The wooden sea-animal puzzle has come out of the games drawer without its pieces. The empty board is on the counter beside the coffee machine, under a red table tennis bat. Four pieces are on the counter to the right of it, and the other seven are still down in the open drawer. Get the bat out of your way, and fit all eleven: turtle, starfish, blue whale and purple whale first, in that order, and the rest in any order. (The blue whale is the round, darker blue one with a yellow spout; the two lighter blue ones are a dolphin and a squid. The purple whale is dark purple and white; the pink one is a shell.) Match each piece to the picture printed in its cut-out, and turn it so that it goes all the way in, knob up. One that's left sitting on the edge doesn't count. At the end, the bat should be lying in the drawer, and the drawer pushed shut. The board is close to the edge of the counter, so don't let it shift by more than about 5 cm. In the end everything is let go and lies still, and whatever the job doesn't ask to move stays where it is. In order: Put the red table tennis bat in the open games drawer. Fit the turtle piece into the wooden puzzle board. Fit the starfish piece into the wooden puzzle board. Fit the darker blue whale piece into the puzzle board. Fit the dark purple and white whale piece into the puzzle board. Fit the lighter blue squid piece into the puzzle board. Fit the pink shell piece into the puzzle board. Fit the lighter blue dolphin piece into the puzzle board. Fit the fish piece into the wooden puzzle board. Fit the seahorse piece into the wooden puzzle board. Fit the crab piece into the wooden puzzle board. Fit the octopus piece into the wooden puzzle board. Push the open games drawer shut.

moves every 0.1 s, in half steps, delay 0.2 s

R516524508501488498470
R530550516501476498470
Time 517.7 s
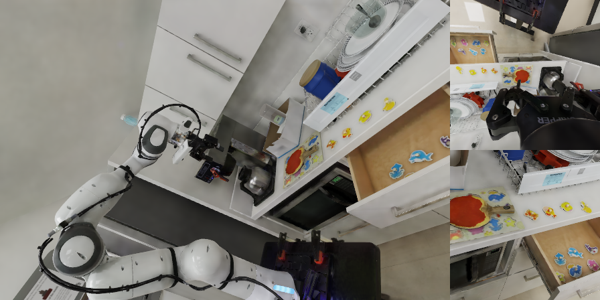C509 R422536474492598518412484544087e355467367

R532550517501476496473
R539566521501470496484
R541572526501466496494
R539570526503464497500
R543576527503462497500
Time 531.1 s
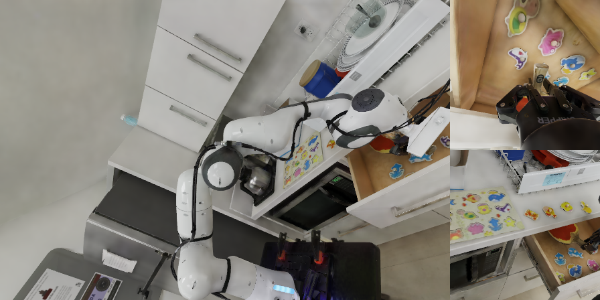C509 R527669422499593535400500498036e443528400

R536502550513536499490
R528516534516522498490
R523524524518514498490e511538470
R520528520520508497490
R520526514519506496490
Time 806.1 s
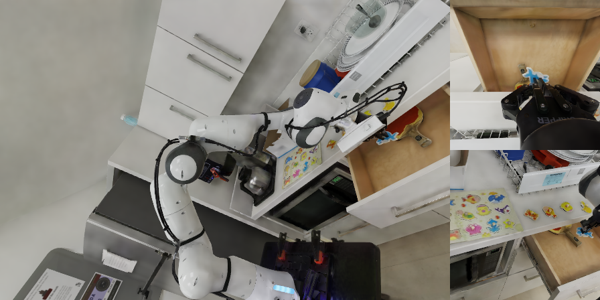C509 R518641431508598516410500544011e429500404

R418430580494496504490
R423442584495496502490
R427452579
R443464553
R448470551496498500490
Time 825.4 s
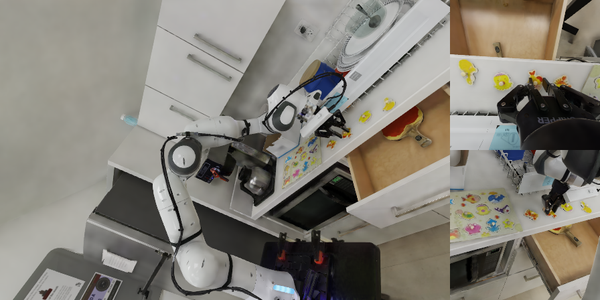C509 R506638465498600499408498540032e422503425

R510506506
R509506504
R506504502
R502504501
hold
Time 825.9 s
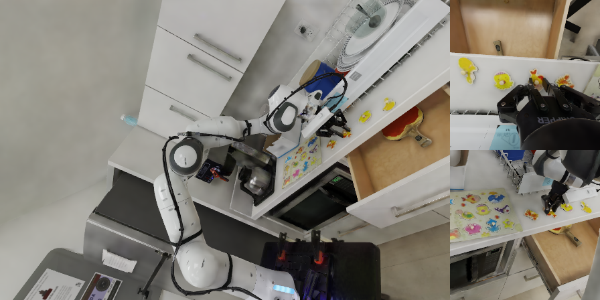C509 R507639466500600500408500540032e422503425

hold
hold
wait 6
R498502499500500500468
R498502499500500500468
R498502499499500502471
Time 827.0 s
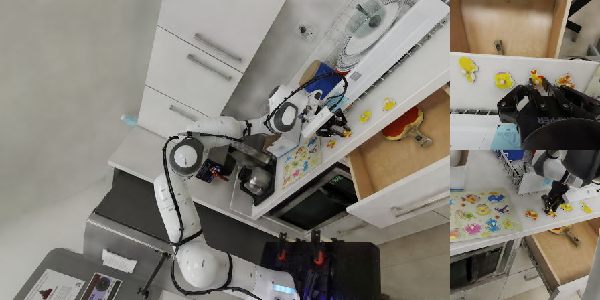C509 R508639466500600500408500540029e422504425

R498504495499500502481
R495504496497500501489
R495504496497500501489
R495504496497500501489
R495504496
R495504496
R495504496
R495504496
R495504496
R495504496
R497504497
R495504496
R492470499499506502490
R489436502499512502490
R474424512500528500490
R461412524502544501490
R442420534503552499490
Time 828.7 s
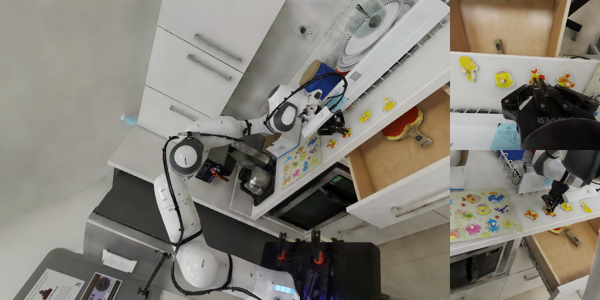C509 R508637467500600501410500543011e421503425

R426432536502556501490
R420446536502558501490
R423456535503560499490
R428460532503562497490
R433462530503562497490
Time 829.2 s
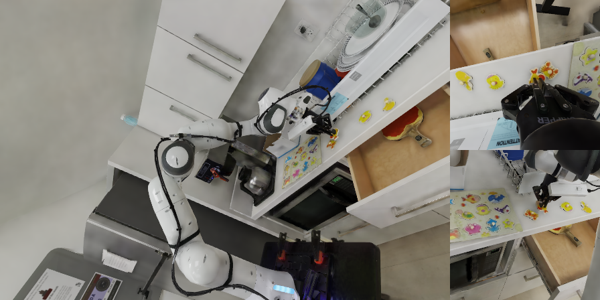C509 R499632476500600503427498568011e415498428

R431460534503562497490
R429460539505560498490
R432460545505560498490
R433460545505560498490
R437460547505562498490
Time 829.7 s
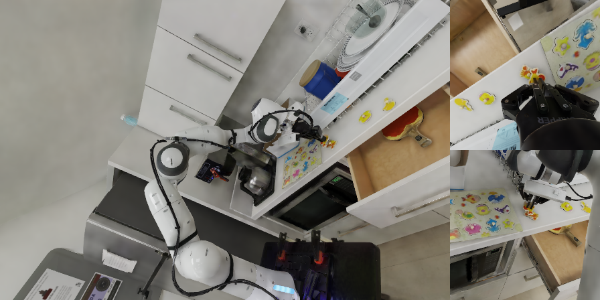C509 R487632484502600505455496589011e408495432

R441460548507562498490
R445462550506562500490
R447462550506560500490
R450462554508560501490
R453466557508560501490
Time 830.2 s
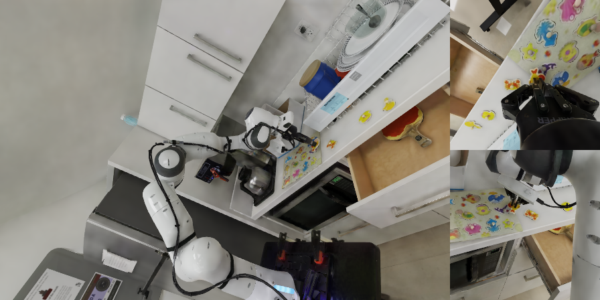C509 R478631495503600507488494599011e401494437

R456468560508560501490
R461470564506560500490
R466474566506560500490
R473476571506562500490
R478478573508562501490
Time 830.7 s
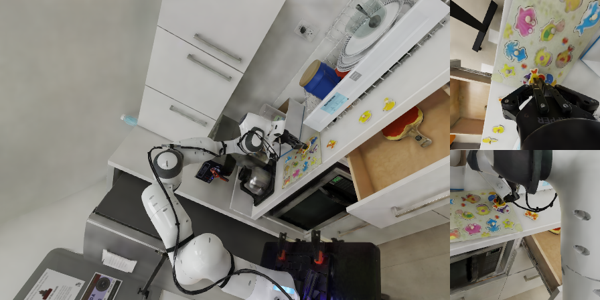C509 R469630506505599510522489597011e395494441

R482480575508560501490
R482480576508560501490
R481480578507560503490
R488480560506544502490
R487484555506542502490
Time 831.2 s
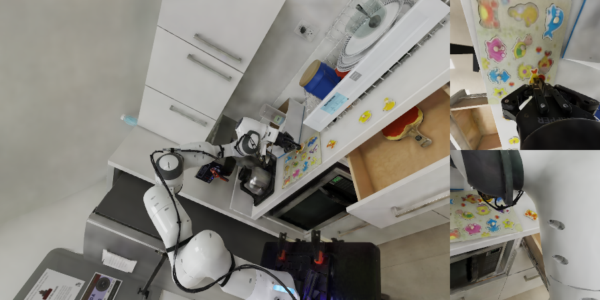C509 R464630519507599513554486583011e389497446

R490488548505540504490
R490488548505540504490
R491494540503532503490
R492496531503526503490
R495498524501520503490
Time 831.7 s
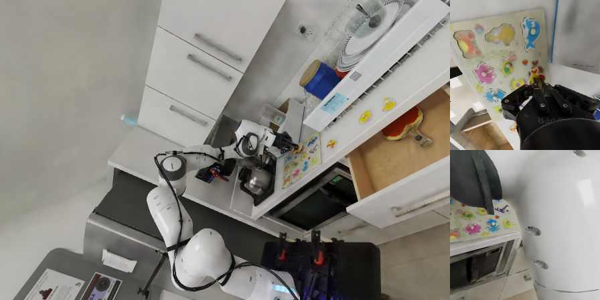C509 R462632526509599514570484569011e386501450

R499496519501518503490
R499494519502516501490
R499492519502516501490
R497492520504516501490
R499488519502512501490
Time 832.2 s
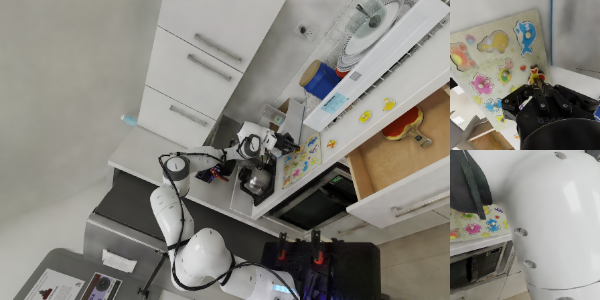C509 R461636528508599514576485563011e386505453

R500484517502510501490
R498482516502508501490
R499482515502508501490
R497480514502506501490
R497478514502506501490
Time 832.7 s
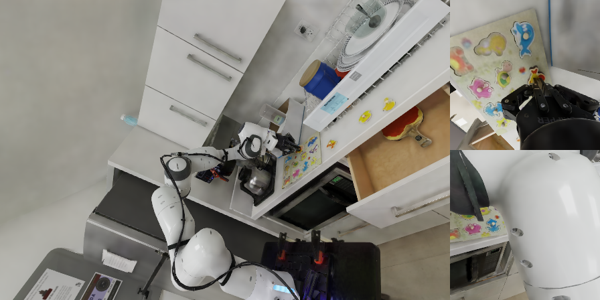C509 R461637529508599514578485561011e386506453

R498480512
R497482507
R496488500
R497492497
R496496494
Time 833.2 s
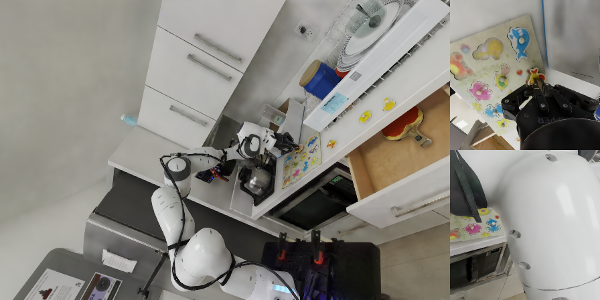C509 R461635531509598515579483559011e385506454

R498496495
R497496497
R497496497
R496496499
R497498497
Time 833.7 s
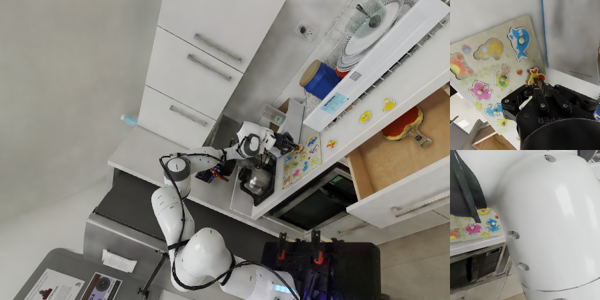C509 R461635530509599514579484559011e385506454

R497498497
R497500497
R498500495
R498502495
R497500497
R499500497
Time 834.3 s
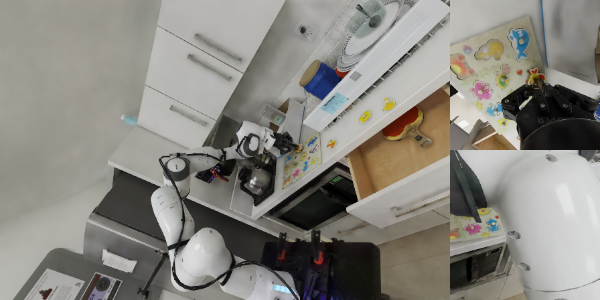C509 R461634530509599514579484559011e385505453

hold
hold
hold
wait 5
R503500499
R504502495
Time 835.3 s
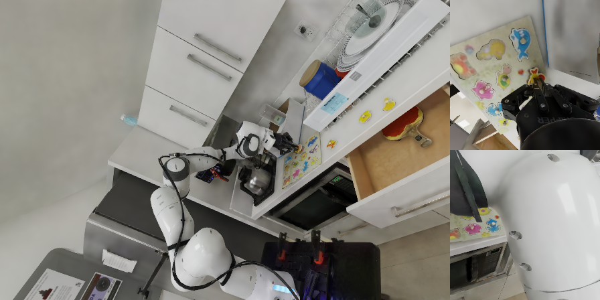C509 R461634530508599514579485559011e385505453

R504502495
R501500496
R501504498
R500508500
R501510503
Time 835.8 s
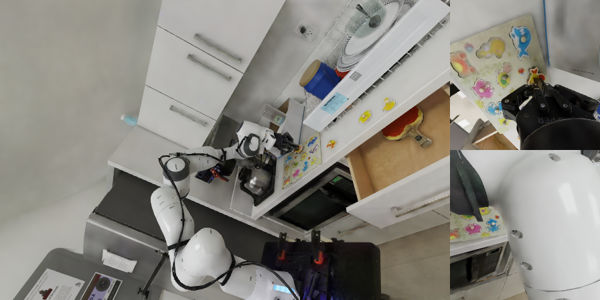C509 R461634529508599514579485559011e385505453

R501512503
R504512501
R506512502
R506512502
R507512505
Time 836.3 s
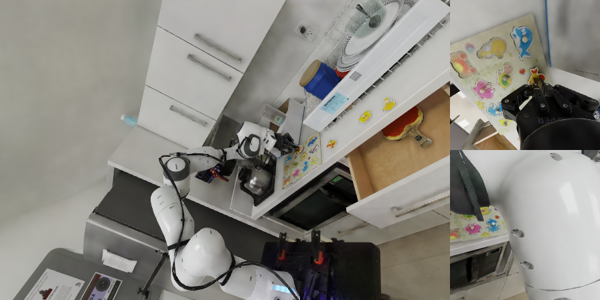C509 R460635529508599514579485559011e386505453

R507512505
R507510505
R507510505
R507510505
R507510505
R505510504
R505508504
R502504505
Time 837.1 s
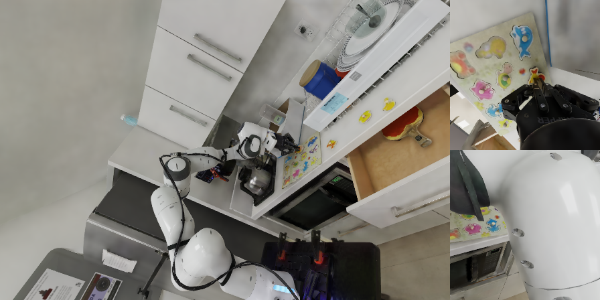C509 R461636529508599515579485559011e386505453

R502500505
R502498507
R502498505
R500500504
hold
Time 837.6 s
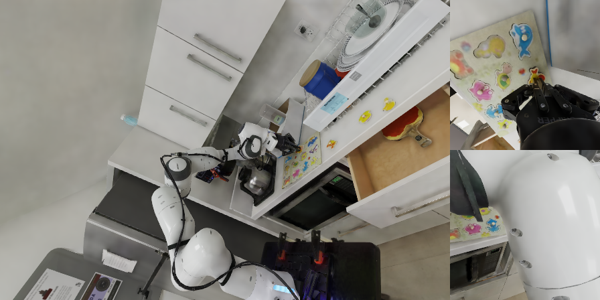C509 R461637529509599515579484559011e386506454

hold
R499500497
R498498495
R497498492
R495498492
R495498490
R494498489
R494498487
R492498486
R492498486
R492498486
R492498486
R492498486
R492498486
R492498486
R494498487
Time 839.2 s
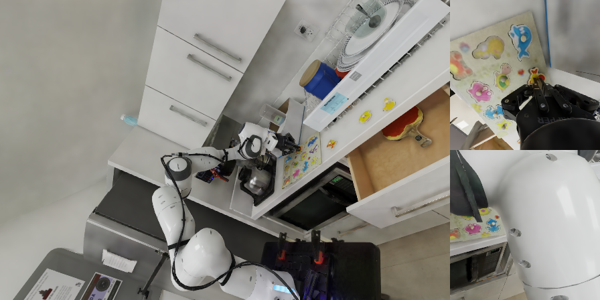C509 R461637530509598515579484559011e386506454

R495498490
R496498494
hold
hold
hold
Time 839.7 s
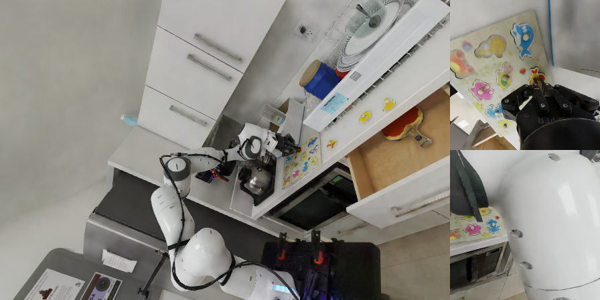C509 R460637528509599515579484559011e385505453

R501496503
R501496503
R501496503
R501496503
R501498503
R501498503
R501498503
R501498503500500500515
R500500500500500500515
R500492500500500500515
R500484500500500500506
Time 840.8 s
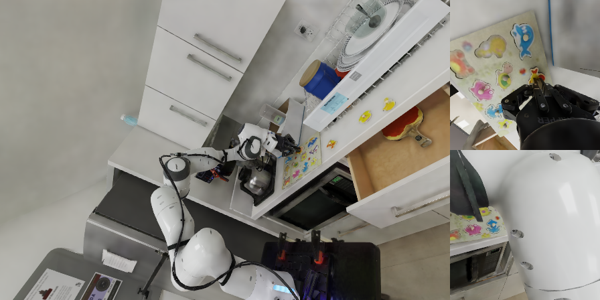C509 R460637528509599515579484559019e385505453

R500468500
R499458497
R496466494
R494478493
R493492491
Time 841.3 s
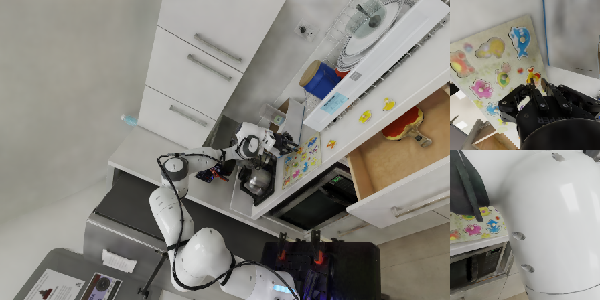C509 R461632529509598516579483559025e384503452

R495500492
R497504492
R497502492
R498502493
R500500496
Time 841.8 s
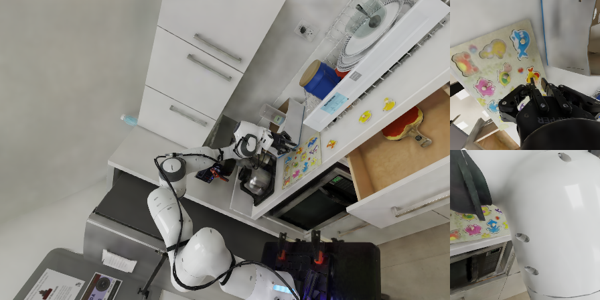C509 R460631528509598516579484559025e384502451

hold
hold
hold
hold
hold
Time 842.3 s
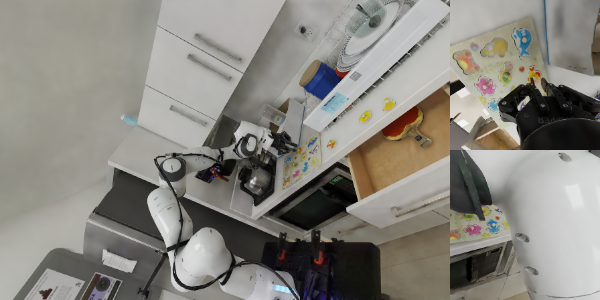C509 R460631528509599515579484560025e384502451

hold
hold
R509488476499506502506
R517474449499510504506
R517472449499510504505
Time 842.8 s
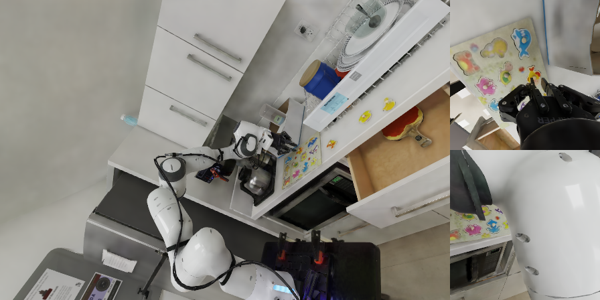C509 R460631527509599515580484559027e384501451

R519476434499512504500
R518486425500514504500
R522494414500518504500
R517498434500514504500
R522498436503516503500
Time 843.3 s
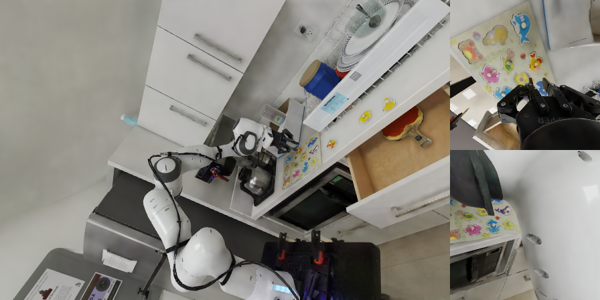C509 R465627515508599511584487552032e385496447

R526496433503516503500
R531498424503518503500
R526496444504514501500
R534496444506516502500
R540496445506518502500
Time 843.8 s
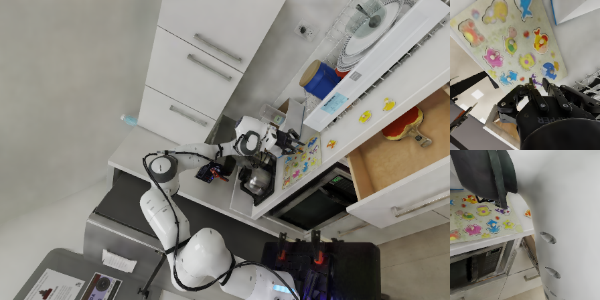C509 R469628500506599508589491544032e387493444

R550496436506520502500
R539498453506516502500
R546498453506516502500
R551496455505516504500
R560498448505518504500
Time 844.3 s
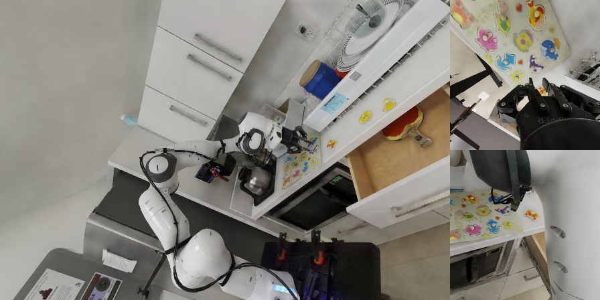C509 R476627488506600507593492535032e390491441

R550498464505514504500
R560498467505514504500
R569498471505514504500
R583500468506516502500
R572502480504514501500
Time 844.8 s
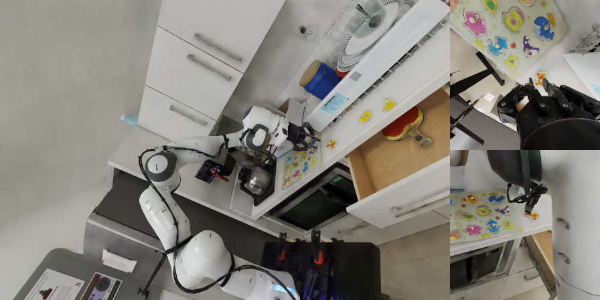C509 R484627477504600505596494527032e394491439

R581508479504516501500
R587514480502516501500
R599516476500520500500
R583518485500516500500
R587518484500516500500
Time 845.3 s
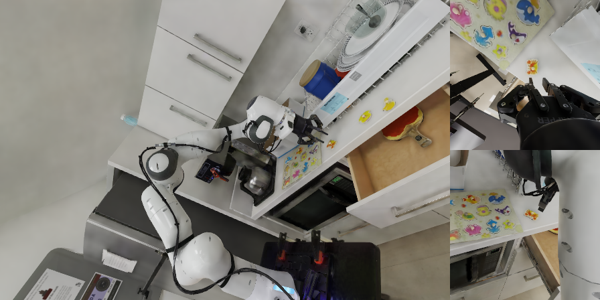C509 R495625469503600505599496517032e400493437

R590518483502516501500
R601516477502518501500
R585518485502514501500
R588518482502514501500
R593520482500516500500
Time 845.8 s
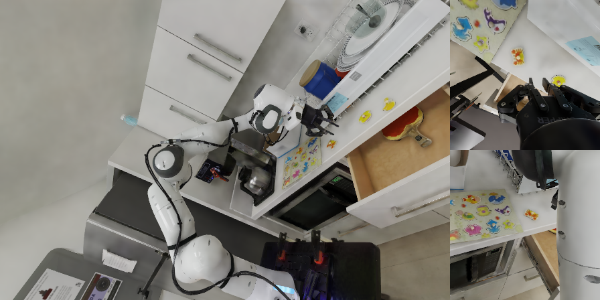C509 R508625461502600503600498506032e406498437

R603518477500518500500
R585520485500514500500
R588522482502514501500
R593522482502514501500
R603522477502516501500
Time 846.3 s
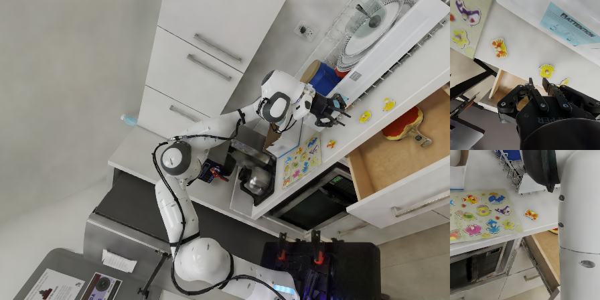C509 R519624454501600501600499496032e414504436

R585522485503512499500
R586524483500512500500
R582524486500512500500
R583524489502512501500
R579524489503510499500
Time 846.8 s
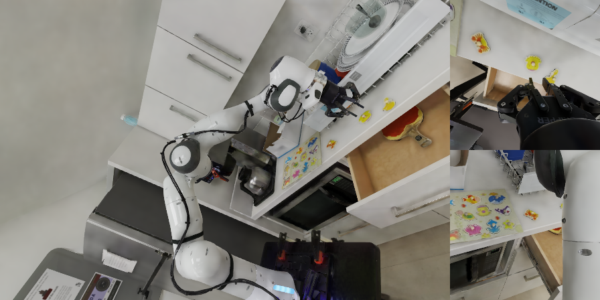C509 R531624447500600500599500487032e421511433

R566526495503508499500
R555530502
R547534507503504499500
R541536509
R539536511504502500500
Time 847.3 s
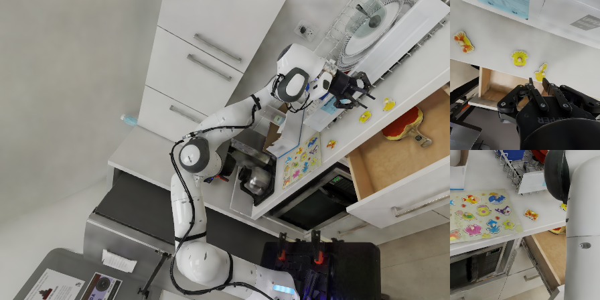C509 R540625442500600499598500480032e427518430

R537534510504502500500
R537534510
R535532509504502500500
R532532512
R526528516
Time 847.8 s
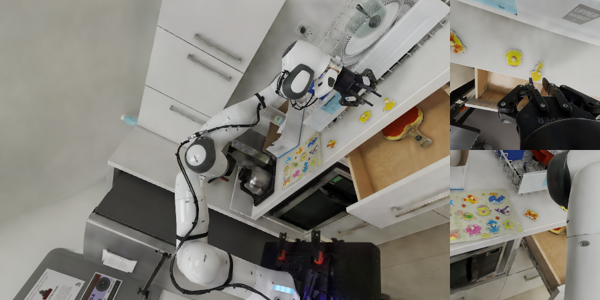C509 R543627441500600497598500478032e429522429

R521526517506500500500
R518524520506498500500
R516524519506498500500
R516524519506498500500
R517520517507498498500
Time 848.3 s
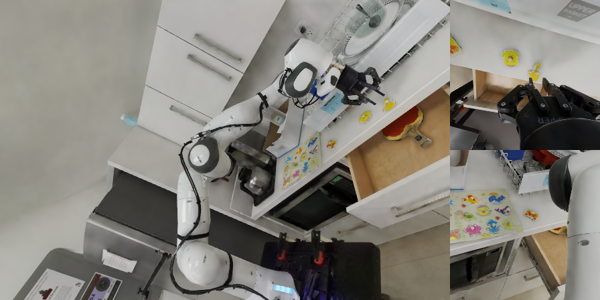C509 R544628440499600497597500477032e431525428

R515512516505498498500
R512502513
R506494511
R504492506
R499494502
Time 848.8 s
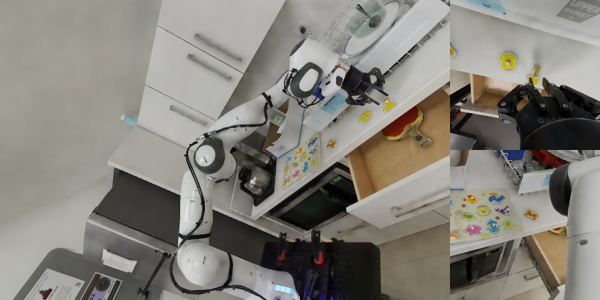C509 R546631442500600499597500477032e433529427

R496496499
R494498498
R494498498
R494498498
R494498498
R494498498
R494498498
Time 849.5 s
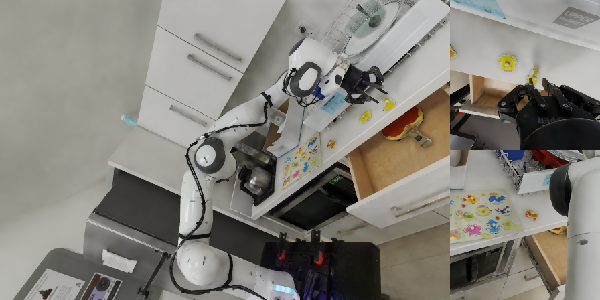C509 R547631443500600499597500477032e433529427

R494498498
R496498499
R496496500
R497496501
R497496501
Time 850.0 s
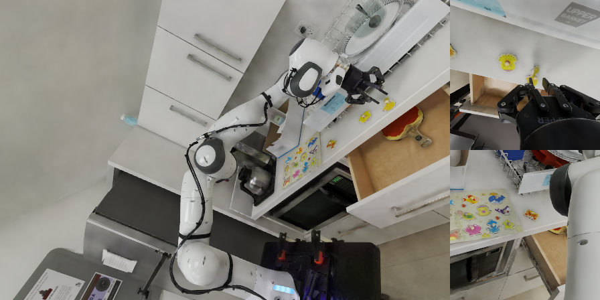C509 R547631442500600499597500478032e433529427

hold
hold
hold
hold
hold
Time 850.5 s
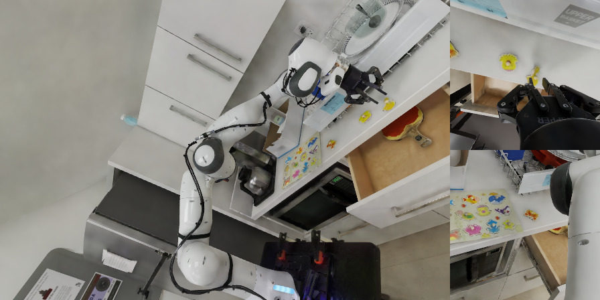C509 R546630443499600500597501477032e432528427

R503514499
R503526497
R503528497
R506532496
R510534495
R512534496
R514534497
R516534498
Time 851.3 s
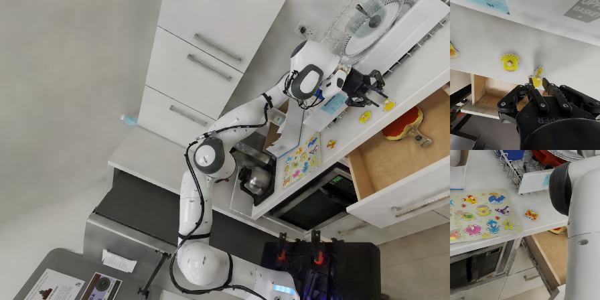C509 R545634443499600500597501477032e432529427

R516534498
R516530498
R519524496
R519520496
R520516499
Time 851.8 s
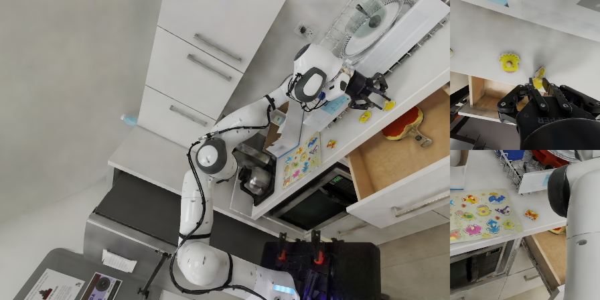C509 R544637442498600500597501477032e433530428

R520514499
R520514499
R520514499
R518512498
R515510499
R510506502
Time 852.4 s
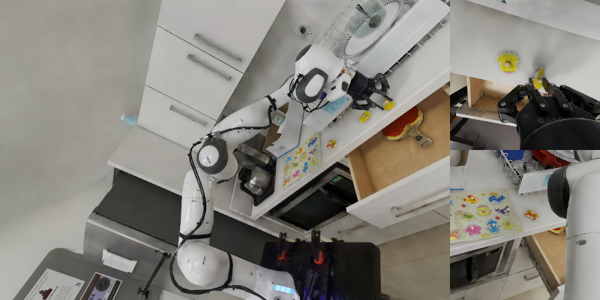C509 R545638442499600500597501477032e433531427

R506504502
R501504503
R497504501
R496504500
R494504500
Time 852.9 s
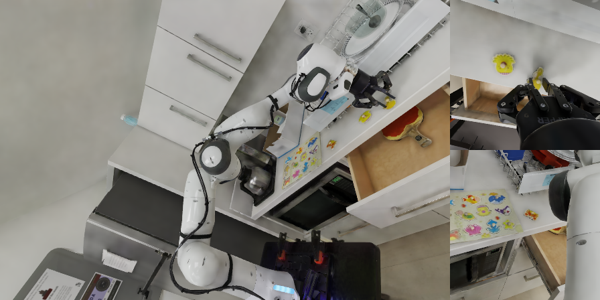C509 R547639442501600500598499478032e434533427

R494504500
R494504500
R494504500
R494504500
R494504500
R494502500499500502468
R494502500499500502468
R494502498499500502471
R494504498499500502481
